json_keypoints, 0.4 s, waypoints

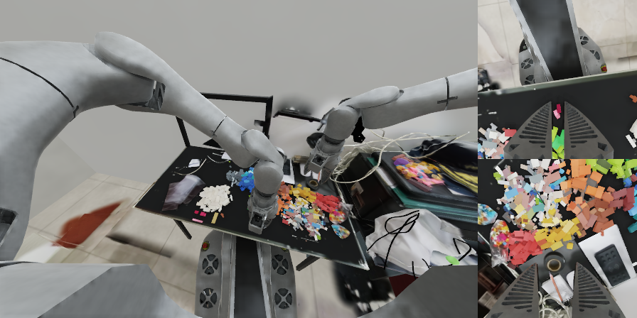R 311 -326 109, 15 -15 -98, 72 69 0, 70. L 124 -50 29, -1 0 -100, 37 93 0, 21. Base. Camera -107 25 597, 75 1 -67, 0 -100 -1
{"right": {"points": [293.5, -307.8, 226.4, 278.6, -356.6, 108.8, 343.2, -294.5, 109.1]}, "left": {"points": [124.6, -49.4, 149.3, 131.3, -30.7, 29.2, 116.2, -68.5, 29.4]}, "base": [0.0, 0.0, 0.000]}

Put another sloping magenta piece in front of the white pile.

{"right": {"points": [293.3, -307.8, 226.4, 278.3, -357.5, 109.0, 343.7, -293.8, 109.1]}, "left": {"points": [123.6, -49.4, 140.2, 131.3, -30.6, 20.1, 115.9, -68.9, 20.2]}, "base": [0.0, 0.1, 0.000]}
